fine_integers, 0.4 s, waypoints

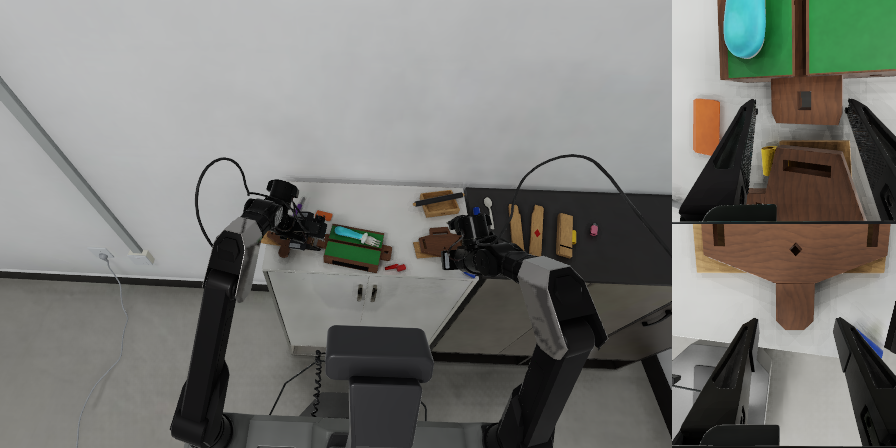R 404 -242 61, 49 6 -87, 11 -99 -1, 49. L 471 113 36, 19 -63 -76, -91 18 -38, 56. Camera -84 50 927, 56 2 -83, 3 -100 0
40358,-24195,6075,-29976,-1647,-7961,4884,47103,11265,3595,16082,-22301,9660,5596

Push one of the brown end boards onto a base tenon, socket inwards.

40355,-24180,6073,-29981,-1647,-7993,4992,47113,10580,2386,16113,-22332,9550,5276
